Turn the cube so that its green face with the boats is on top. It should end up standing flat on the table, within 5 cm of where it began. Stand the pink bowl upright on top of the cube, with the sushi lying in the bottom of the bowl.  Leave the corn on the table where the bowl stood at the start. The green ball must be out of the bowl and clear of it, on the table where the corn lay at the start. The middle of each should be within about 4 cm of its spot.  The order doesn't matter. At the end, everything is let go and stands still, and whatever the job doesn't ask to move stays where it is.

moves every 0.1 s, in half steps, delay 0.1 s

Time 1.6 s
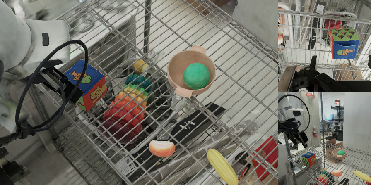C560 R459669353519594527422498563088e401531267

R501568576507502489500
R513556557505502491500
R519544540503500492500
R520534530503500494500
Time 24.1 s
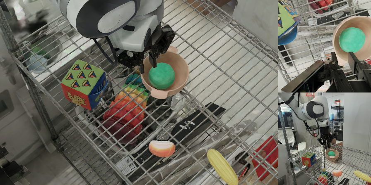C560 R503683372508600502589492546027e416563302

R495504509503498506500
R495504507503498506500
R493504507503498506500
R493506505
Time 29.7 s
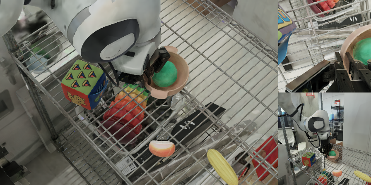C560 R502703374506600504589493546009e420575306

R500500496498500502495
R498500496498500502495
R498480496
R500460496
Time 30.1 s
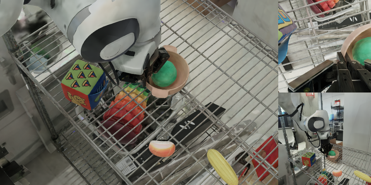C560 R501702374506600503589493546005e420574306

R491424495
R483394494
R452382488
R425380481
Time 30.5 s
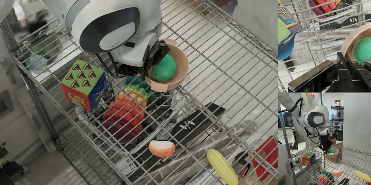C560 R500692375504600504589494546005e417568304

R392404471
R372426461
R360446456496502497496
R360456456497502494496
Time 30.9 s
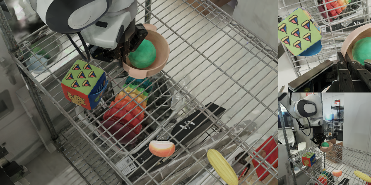C560 R485680373503600504588496547005e408556300

R368460459499502492496
R374460461501502492496
R395462466503504492496
R412464472503504492496
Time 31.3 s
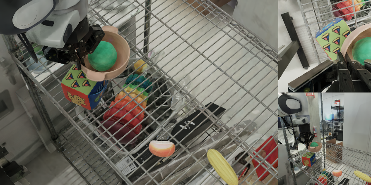C560 R464677369502600501588498548005e398545293

R441480479503504492496
R462494486505504491496
R487506493505504489496
R504512500505502489496
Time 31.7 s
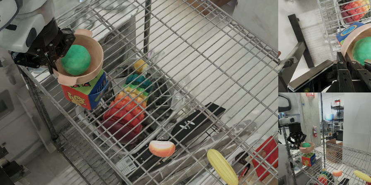C560 R451675365502600501588498547005e393540288

R513510505503502490496
R518508512505502491496
R518504516505502491496
R518502520505502491496
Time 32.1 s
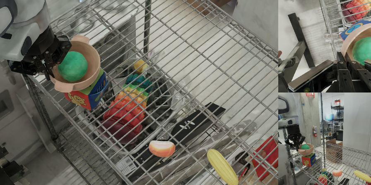C560 R450678363502600501588497547005e393539288

R518500520505502491496
R521498522505502491496
R521498522505502491496
R520498520505502491496
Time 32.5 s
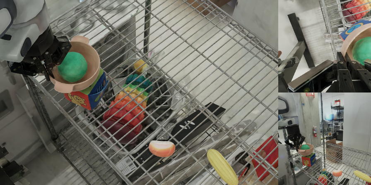C560 R450678363503600502588497547005e392539288

R516500516503502494496
R512502513
R509502509
R507500507
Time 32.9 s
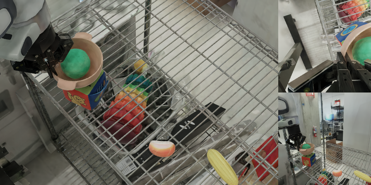C560 R451678364505600504588494546005e392540288

R507500505
R504498503
hold
hold
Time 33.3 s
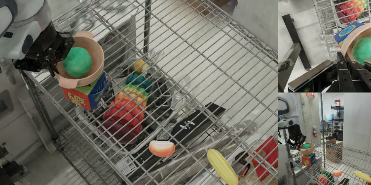C560 R452678366506600504588493546005e392540289

hold
R500500496
R498500496
R498500496
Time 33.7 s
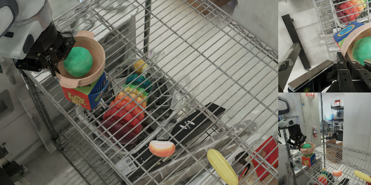C560 R453678365506600504588493546005e393540289

R496500498
R496500498
R498500496
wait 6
R498506500
R500514498
R500518498
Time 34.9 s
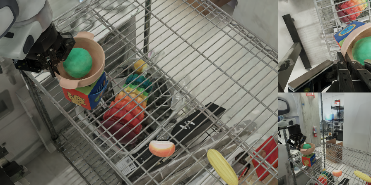C560 R452678365506600503588493546005e393540289

R502524498
R502526500
R504522502
R505520505
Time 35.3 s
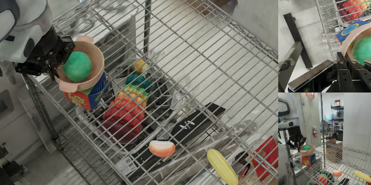C560 R452680364505600502589495546005e393541290

R505518507
R505514509
R507512511
R507510511
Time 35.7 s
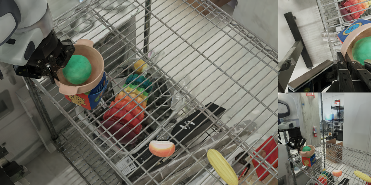C560 R452682363505600501588495546005e393542291

R507508511
R505506511
R505506511
R505506509
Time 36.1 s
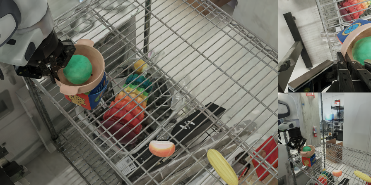C560 R452682364506600502589494546005e394542291

R503506506
R502504504
hold
hold
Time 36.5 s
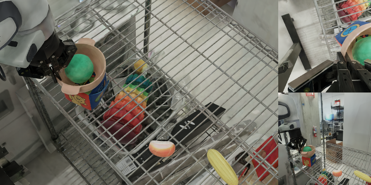C560 R453683365506600503588493546005e394543292

hold
hold
hold
R498498500500500500522
R498498498500500500522
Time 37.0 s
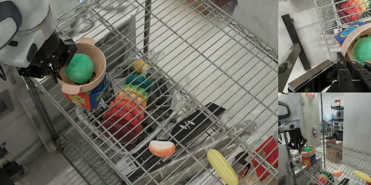C560 R453683365506600503588493546005e394543292

R498498498498500500521
R498498498498500500517
R500476498498500500507
R500456498
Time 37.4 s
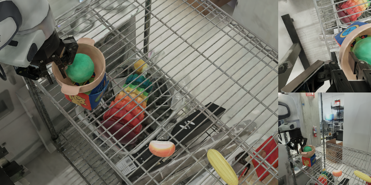C560 R453683365506600504588493546027e394542292

R517422488
R531394472
R568408448498498498500
R598434428500498498500
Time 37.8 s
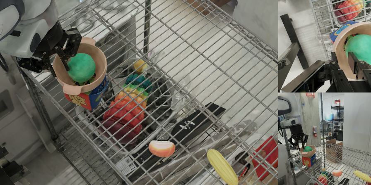C560 R457676366507600504588492547026e394541289

R620476411500494498500
R631510402500492496500
R635528401500492496500
R635536413502492496500
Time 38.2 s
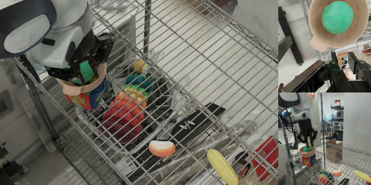C560 R475670355508600505587490549026e400539284

R636542421503492496500
R639544431503492494500
R643544437503492494500
R646544438503492494500
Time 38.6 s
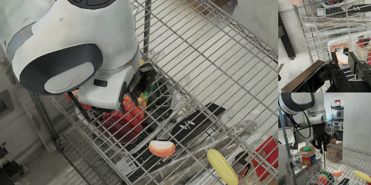C560 R496675341510599507585488551026e409542285

R646544438503490494500
R648542438503490494500
R644542441503492494500
R640540445503492494500
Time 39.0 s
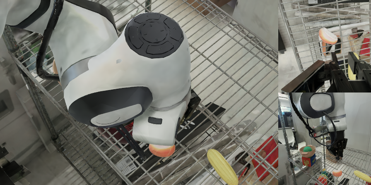C560 R517681330513599509582484554026e421549285

R622536457503492494500
R605532465503494496500
R580530478502494498500
R561528487
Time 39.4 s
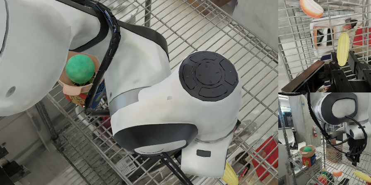C560 R534685321516598511580481557026e431556284

R540528497
R527528503502496500500
R515526506
R509524505
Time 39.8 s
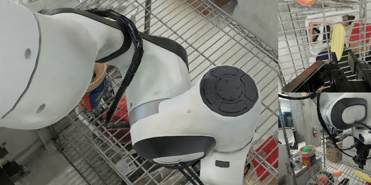C560 R541689319517598512579480558026e436561283

R506516503
R506510503
R506504501
R506502501
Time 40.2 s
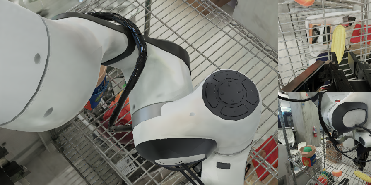C560 R541691320516598512579480558026e437563284

R504502500
R504502500
R502502500
hold
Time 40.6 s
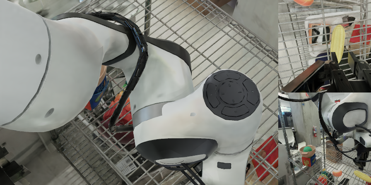C560 R541691320516598512579480558026e437563284

hold
hold
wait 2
R504520502500506500530
R507540505500514500530
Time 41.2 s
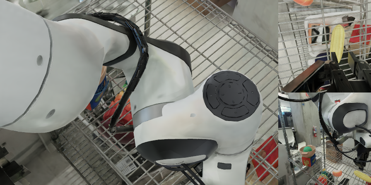C560 R542691320516598512579479558028e438563284

R509558507500514500527
R511564509498512500518
R511558511498510500508
R513548510500508500500
